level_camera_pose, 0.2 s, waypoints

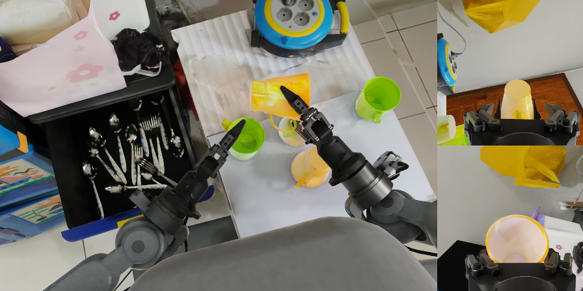R 113 715 311, -67 -18 72, 1 97 25, 80. L 42 727 256, 62 -21 76, -1 -97 -25, 89. Camera 982, 0 96 28, 100 0 0
R528679328433482572501597525080 L510682314562479576499403475089

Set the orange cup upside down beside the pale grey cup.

R528678328433482572501597526069 L511682315562479576499403474089
